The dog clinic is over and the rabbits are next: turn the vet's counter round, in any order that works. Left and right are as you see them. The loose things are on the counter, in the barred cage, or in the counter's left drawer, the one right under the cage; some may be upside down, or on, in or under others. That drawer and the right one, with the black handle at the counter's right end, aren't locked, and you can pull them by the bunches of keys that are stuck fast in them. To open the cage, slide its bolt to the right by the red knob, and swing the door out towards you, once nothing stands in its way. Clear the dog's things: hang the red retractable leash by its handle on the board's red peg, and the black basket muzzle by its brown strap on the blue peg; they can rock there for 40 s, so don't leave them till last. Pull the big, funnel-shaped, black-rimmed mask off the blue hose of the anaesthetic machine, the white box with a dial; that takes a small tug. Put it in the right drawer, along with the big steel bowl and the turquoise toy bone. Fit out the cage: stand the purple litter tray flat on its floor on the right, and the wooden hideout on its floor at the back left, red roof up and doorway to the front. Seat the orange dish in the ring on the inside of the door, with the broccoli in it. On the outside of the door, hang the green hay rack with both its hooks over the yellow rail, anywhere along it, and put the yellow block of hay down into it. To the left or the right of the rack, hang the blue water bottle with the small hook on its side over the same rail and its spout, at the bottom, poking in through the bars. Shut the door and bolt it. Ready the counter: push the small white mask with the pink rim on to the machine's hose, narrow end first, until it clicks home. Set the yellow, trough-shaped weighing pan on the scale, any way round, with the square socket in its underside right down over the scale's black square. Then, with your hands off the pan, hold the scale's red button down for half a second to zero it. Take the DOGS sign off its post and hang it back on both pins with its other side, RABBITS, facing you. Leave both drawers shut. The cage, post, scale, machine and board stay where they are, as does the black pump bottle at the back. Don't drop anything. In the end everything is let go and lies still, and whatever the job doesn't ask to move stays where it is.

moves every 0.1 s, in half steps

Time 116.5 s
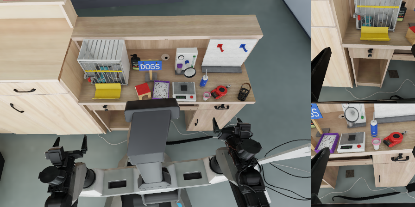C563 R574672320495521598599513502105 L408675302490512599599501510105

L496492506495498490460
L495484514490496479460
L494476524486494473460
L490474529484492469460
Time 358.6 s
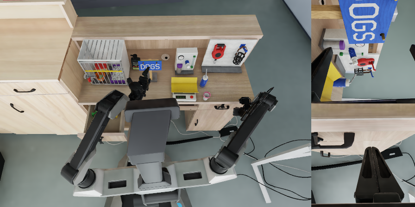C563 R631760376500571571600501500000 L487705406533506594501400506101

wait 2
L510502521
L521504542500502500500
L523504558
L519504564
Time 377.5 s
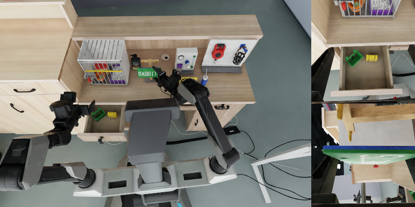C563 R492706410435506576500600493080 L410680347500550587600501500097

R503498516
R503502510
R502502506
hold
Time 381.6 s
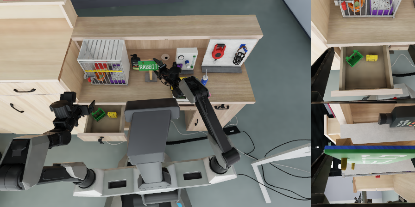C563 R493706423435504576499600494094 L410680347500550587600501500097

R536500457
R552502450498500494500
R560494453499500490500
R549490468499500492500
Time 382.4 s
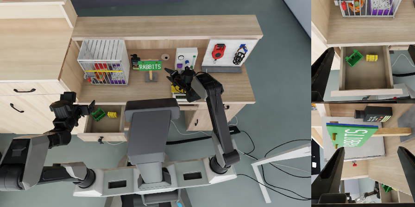C563 R513710410435526572526596489067 L410680347500550587600501500097

R570494498493498465500
R570496498495498465500
R569496495495496463500
R569500495493496463500
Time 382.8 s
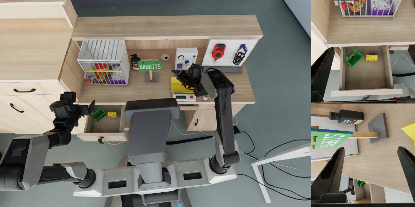C563 R527713408443547567552584486067 L410680347500550587600501500097

R569498495493498465500
R570494500495498465500
R570498500495498463500
R570500500493498463500
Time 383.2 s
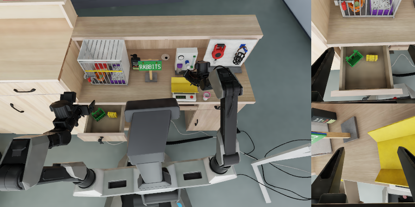C563 R540714407455564562573567484067 L410680347500550587600501500097

R568502497493498463500
R568500497495498463500
R567502495493496463500
R567504495493496463500
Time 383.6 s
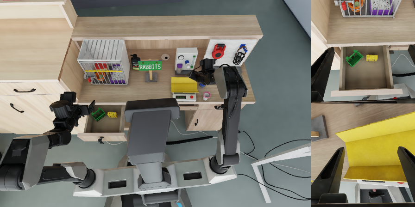C563 R553716406472577557589544484067 L410680347500550587600501500097

R566504497493498463500
R567506495493498463500
R540502497496498480500
R534502497495498484500
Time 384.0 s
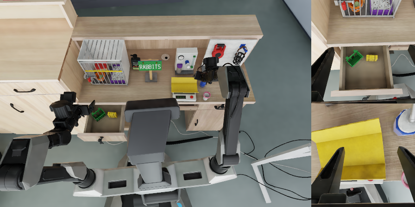C563 R563717405487584553596524485067 L410680347500550587600501500097

R538504497496498478500
R540504497496500478500
R526504498497498486500
R520502498497498490500
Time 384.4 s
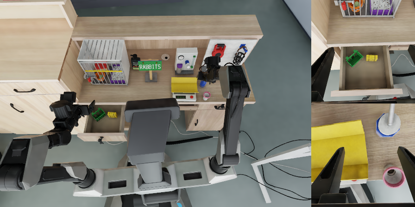C563 R569717405497585552598511487067 L410680347500550587600501500097

R522504498497500488500
R520504498497500490500
R518506497497500492500
R518504497497500490500
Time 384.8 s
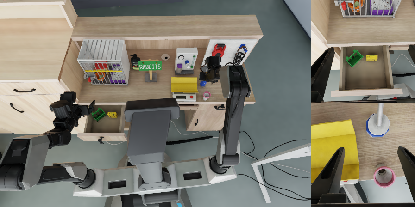C563 R573717404503586550599504487067 L410680347500550587600501500097

R518504497497500490500
R514504497499498492500
R510504499
R506504498
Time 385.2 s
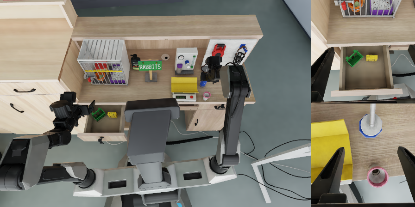C563 R575717404506586550599500488067 L410680347500550587600501500097

hold
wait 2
R505522510
R506540521
R506558525498500496500
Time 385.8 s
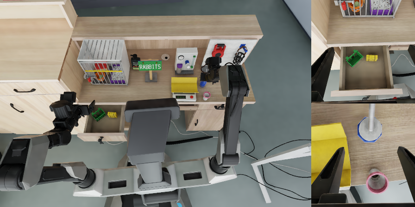C563 R576722407507586550599499488067 L410680347500550587600501500097

R506562529
R504562528
R504556524
R505538514
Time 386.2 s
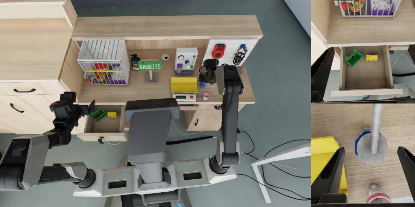C563 R576732412508586550599498488067 L410680347500550587600501500097

R503530510
R503526514
R501514512500498498460
R502508504500498498460
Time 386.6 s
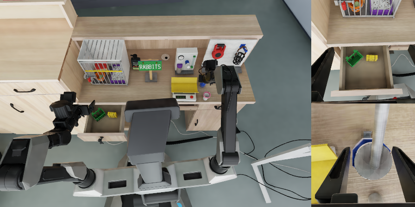C563 R577735414508586550599497489045 L410680347500550587600501500097

R500502500500500500460
R500500500500500500463
R500500502500500500463
R500500500500500500463
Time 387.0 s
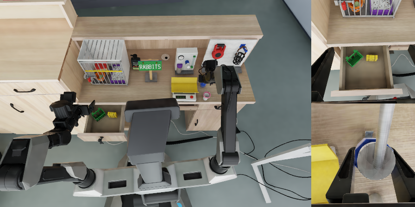C563 R577735414508586550599497489038 L410680347500550587600501500097

R500476500
R500450500
R500456502
R499466512506500500490
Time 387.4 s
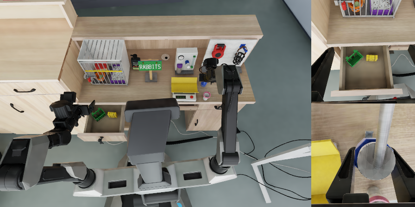C563 R577731413508587548599497489038 L410680347500550587600501500097

R499484508
R500492504
R500492504
R500494504
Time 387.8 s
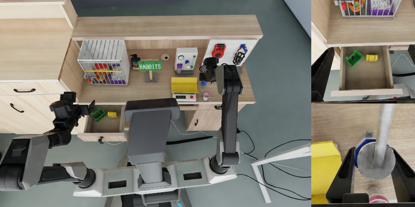C563 R577731413508587548599497489038 L410680347500550587600501500097

R500494502
R500494502
R500496502
hold
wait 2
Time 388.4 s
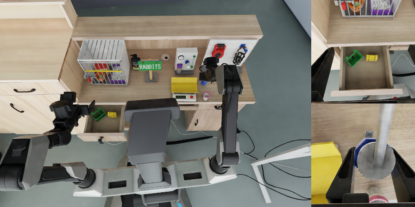C563 R577730413508587549599497489038 L410680347500550587600501500097

R493482491501502512490 L523502512495496490469
R484466481502506522490 L548504526490494479469
R480454476502508528490 L569504536488498473482
R474452476502508530490 L571506538486498473500
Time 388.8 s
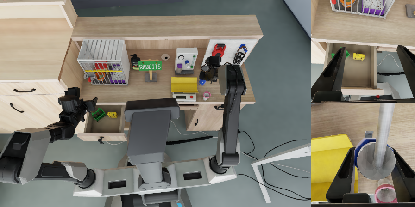C563 R573724410496587549598513485038 L418681351502555583599485507066

R480464480500506522490 L556504531487500481500
R475470484500508520490 L556502531490498479500
R465474481500512526490 L562502533488494475500
R467480483500508522490 L554504528489498481500
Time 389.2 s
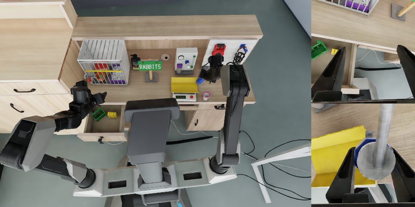C563 R569719407485585550593529477038 L429682358509561579595470512066

R461482489500506520490 L556504529489498481500
R453482488500510526490 L564506533486494475500
R457486490500508522490 L556504529490498479500
R457488488498508520490 L556504529490498479500
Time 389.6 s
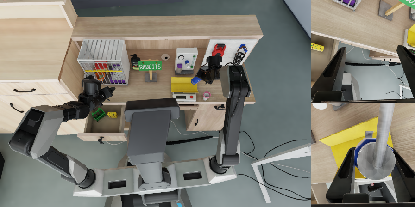C563 R562716405476582551585543470038 L439683363516565574588456519066

R451486488498512524490 L562504531486496475500
R455488488500508520490 L556502529490498479500
R453486488500506522490 L556506529490498479500
R449486488500512526490 L564506531486496475500
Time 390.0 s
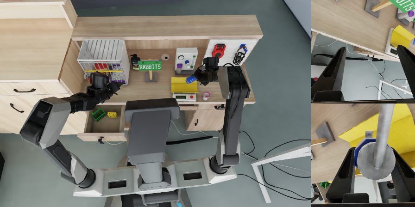C563 R554714404468578554573556462038 L450683369525568569578444527066

R457488488500508520490 L556504529490496479500
R455488486500506522490 L556506529490496479500
R451486488498512526490 L564506531488496475500
R457488488498508520490 L554504526490498479500
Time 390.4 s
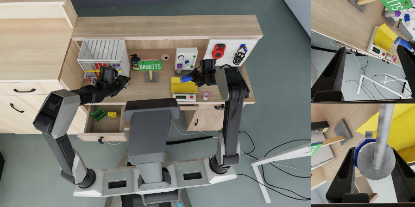C563 R546711402460573556560567456038 L460684375533568565567434535066

R453488486500506520490 L556506527490498479500
R449486486500510526490 L564504531486494475500
R455488486500506522490 L556502527490496479500
R455488486500508520490 L556506527490498479500
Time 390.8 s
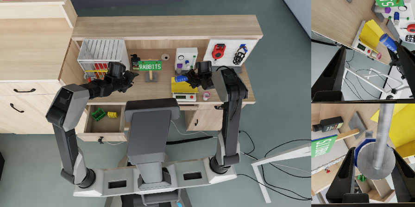C563 R538709400454566559545575452038 L471684381542567561554427543066

R451486486498512526490 L564506531488496475500
R455488486500506520490 L554504528492498479500
R453490484500508522490 L556508525490498479500
R445486486500514530490 L562506531486494475500
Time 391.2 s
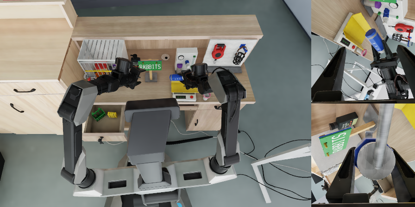C563 R530706399449557564525581448038 L481685387550564558539423551066

R457492485499506518490 L546502522491498483500
R453492484499506518490 L522506506
R447488486498514528490 L506502498
R433484481499514532490 L504496500
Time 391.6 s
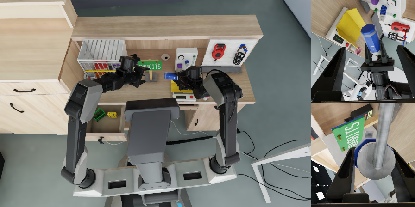C563 R521702397446548569505584446038 L485686389553563557535423553066

R432490476497512532490 L504498498
R455498482499504518490 L504498498
R461500485499504514490
R465496489498510520490
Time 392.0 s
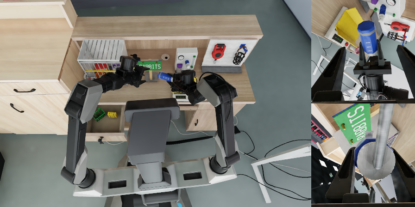C563 R513700395445540573487583445038 L485686389553563556535423553066

R459494487500506520490
R467500485499502512490
R475504488497504508490
R479500492499504510490
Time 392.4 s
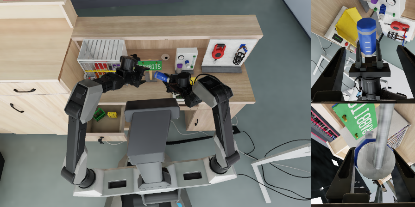C563 R508699393444535575477581446038 L486686388553563556535423553066

R477498492499502510490
R481500492499502508490
R481500492499504508490
R481498492499504508490
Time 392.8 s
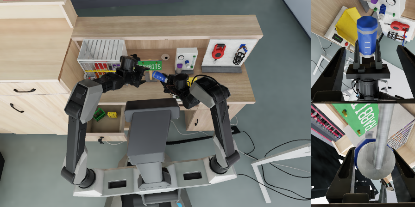C563 R505698393445532577470579446038 L486686388553563556535423553066

R483500491500502506490
R489502493
R492504495
R496504498
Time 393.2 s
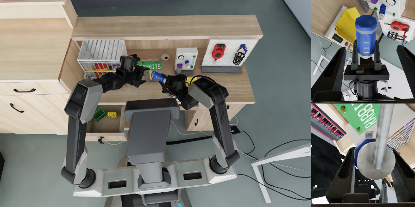C563 R503698392445531578469579447038 L486686388553563556535423553066

R496502498
R496502498
R496502496
R498502498
hold
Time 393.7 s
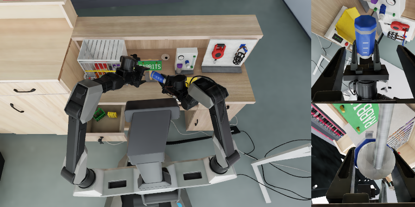C563 R503698392445531578469578447038 L486686388553563556535423553066

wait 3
L517522511502500498500
L534538521
L529538516
L523534516500502502500
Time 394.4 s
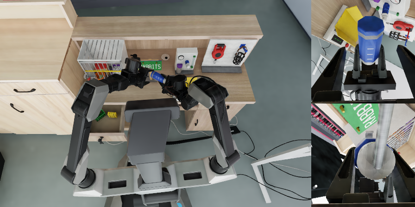C563 R503698392445531578468578447038 L491692391554563556535423553066

L520522522
L520522522
L517524517
L509518511
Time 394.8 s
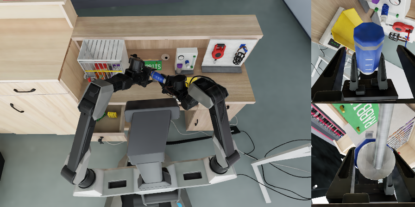C563 R503698392445531578468578447038 L494695395555562556535422552066

L507510509
L507510509
L507510511
L507514511
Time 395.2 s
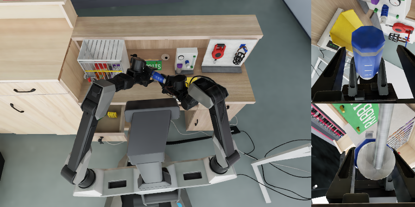C563 R503698392445531578468578447038 L496696396555561556535422551066

L507514511
L507512509
L504506506502500500460
L500504504500500500460
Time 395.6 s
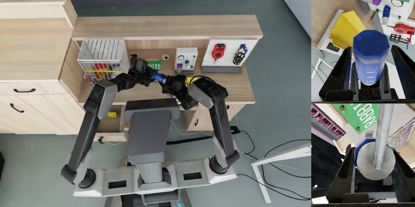C563 R503698392445530578468579447038 L497698397555562556535422552045

L498502502500500500460
L498500504502498500463
L498500502502498500463
L498498502502500500463
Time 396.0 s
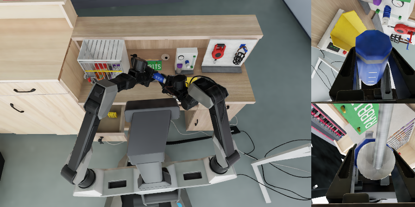C563 R503698392445530578468579447038 L497698397555562556535422552038

hold
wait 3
R498502498500498500518
R498502498500498500518
R500500500500500500515
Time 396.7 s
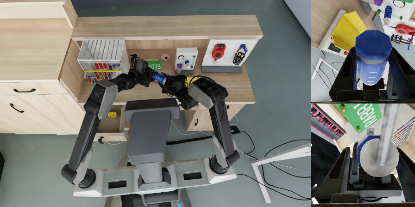C563 R503698392444530577468579447053 L497699397554562556536422552038

hold
L502494502
L502494502
L500496500
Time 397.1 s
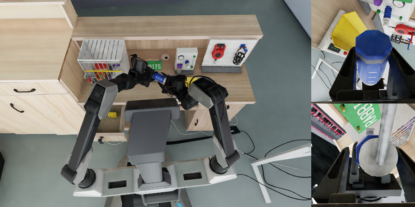C563 R503698392444530577468578447055 L497699397555562556535422552038

R516492477
R532484454
R543476443500500498500
R545470443502498496500
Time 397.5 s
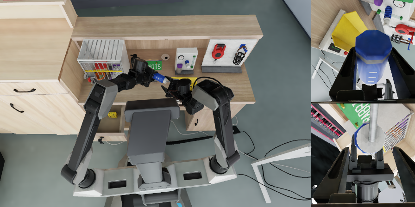C563 R508696383445532577469578446055 L497699397555562556536422552038

R533474463
R541478469505496486500
R555480468508494473500
R563482471509494467500 L484502503507500509490
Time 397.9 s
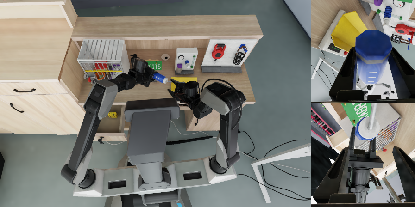C563 R515693377446535576480583448055 L497699397555562556535422552038

R558478481511492467500 L465504505513502519490
R557482485511492467500 L452504504518502526490
R557482485511494467500 L445504508522502530490
R558484483511494467500 L439506507522502532490
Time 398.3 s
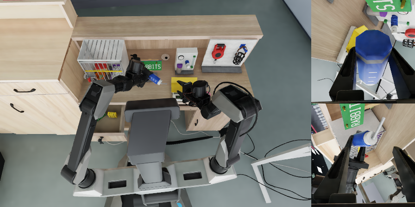C563 R527691373451544575510588454055 L488700398544563564553425539038

R556484482511492465500 L441508507520502530490
R556484482509494465500 L441506507522502530490
R555484484511494467500 L441508507522502530490
R555482484511492467500 L441508505522502530490
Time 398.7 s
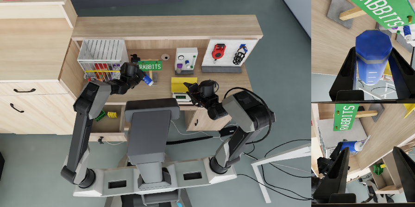C563 R537689369459551575536585462055 L477701399531561573570433525038

R558486483509494465500 L439510505522502532490
R558484483511494465500 L439508505522502532490
R555484484511494467500 L440508503520502530490
R558488483511494467500 L440508503520500530490
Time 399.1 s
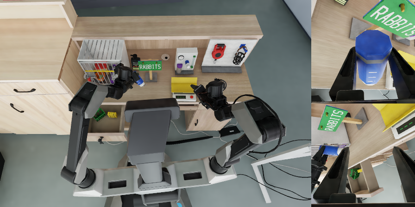C563 R547687366467555577560575471055 L465702401520554581585448514038

R558488483511494465500 L438508503522500532490
R558488483509494465500 L438510501520502532490
R556488482509494465500 L436508499520502532490
R556486482511496465500 L436508501520502532490
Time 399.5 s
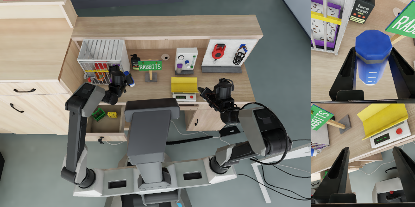C563 R558685363477557579579558481055 L454702401511545589595469504038

R556488480511496467500 L438510501520502530490
R537492487506498480500 L460510501513500517490
R533494489503498482500 L466512499509500515490
R533496489506496478500 L466508501513502519490
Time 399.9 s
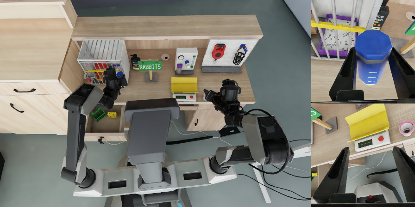C563 R565684360484557581589544487055 L445703402506536593599483501038

R533494489506498480500 L464508501513502519490
R523496492503498488500 L472510502507500513490
R521496494503498490500 L480510500503500508490
R521498494503498488500 L484504501505502508490
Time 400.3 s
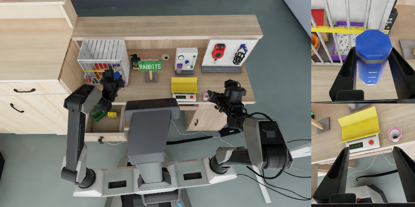C563 R569683359488556582593535490055 L440704402503531595600492499038

R521500492503500488500 L484504501505502508490
R517500491503500490500 L482506501505500508490
R517498493501498490500 L484506501505500508490
R516496495503498490500 L486506501505500508490
